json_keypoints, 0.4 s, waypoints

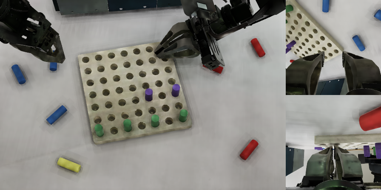R 401 -31 28, -17 82 -55, -98 -18 3, 2. L 361 165 87, -2 -42 -91, 55 76 -36, 30. Camera -1 5 702, 42 0 -91, 0 -100 0
{"right": {"points": [421.3, -129.4, 93.4, 411.9, -29.0, 27.5, 390.6, -32.9, 28.0]}, "left": {"points": [363.8, 215.5, 196.3, 374.9, 184.3, 78.2, 347.4, 146.4, 96.4]}}

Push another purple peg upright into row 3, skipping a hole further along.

{"right": {"points": [417.4, -126.9, 82.6, 406.2, -29.0, 13.2, 385.9, -33.0, 14.0]}, "left": {"points": [384.0, 237.8, 200.8, 389.8, 215.7, 80.3, 366.9, 174.0, 97.4]}}
